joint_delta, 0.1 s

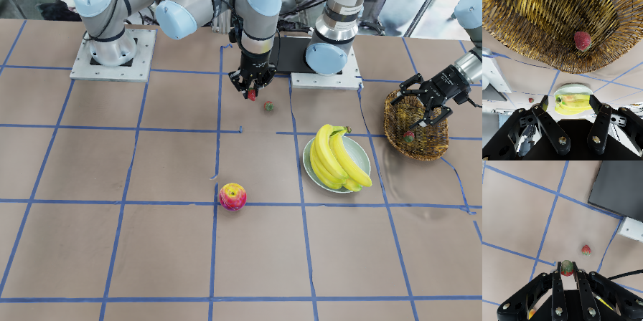R joints 137 -78 112 -124 -90 -153, 251 90 114, 0 0 -100, -35 94 0, 27. L joints -22 -88 -128 -85 65 -34, 322 520 116, 22 -60 -77, 94 34 0, 87. Camera 869 13 802, -49 6 -87, 1 100 6

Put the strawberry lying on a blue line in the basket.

R500487489523500500473 L513494509438475532501
